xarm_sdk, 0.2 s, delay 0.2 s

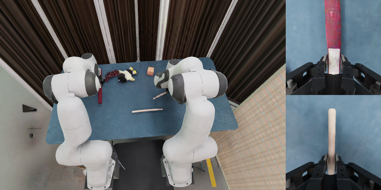R 513 -243 61, -1 0 -100, -88 -48 1, 14. L 595 309 59, 0 -1 -100, -6 100 -1, 28. Camera -169 -24 1135, 52 -1 -86, -4 -100 -1
right.set_servo_cartesian([512.9, -242.7, 61.4, 179.7, 0.5, -61.6])
right.set_gripper_position(139)
left.set_servo_cartesian([595.3, 308.6, 59.0, -179.3, 0.1, -176.4])
left.set_gripper_position(276)

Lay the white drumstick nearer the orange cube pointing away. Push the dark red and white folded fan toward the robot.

right.set_servo_cartesian([502.1, -262.1, 85.7, 179.8, 0.2, -77.8])
right.set_gripper_position(3)
left.set_servo_cartesian([555.3, 330.8, 106.2, -180.0, -0.2, -176.4])
left.set_gripper_position(1)
